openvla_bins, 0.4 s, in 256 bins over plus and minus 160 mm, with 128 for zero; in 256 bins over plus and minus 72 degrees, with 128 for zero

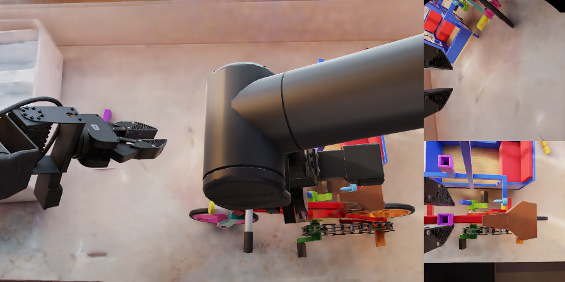R 140 102 738, 31 30 90, 2 95 -32, 29. L -103 -2 828, 66 -1 75, -60 -60 53, 29. Camera 909, -6 -33 -94

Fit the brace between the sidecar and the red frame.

128 128 128 128 128 128 70 64 113 170 95 84 104 70
